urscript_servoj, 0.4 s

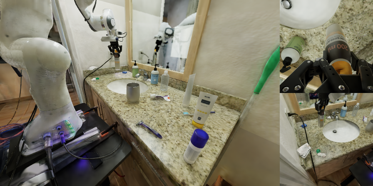R joints 21 14 12 -104 -6 131 10, 579 356 233, 22 9 -97, -42 91 -1, 49. Camera -17 -508 327, 66 61 -44, 68 -73 2
servoj([0.3731, 0.2390, 0.2035, -1.8172, -0.1122, 2.2886, 0.1772])
rq_move(114)

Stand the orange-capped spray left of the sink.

servoj([0.4400, 0.3697, 0.1970, -1.8198, -0.1958, 2.4177, 0.3290])
rq_move(230)
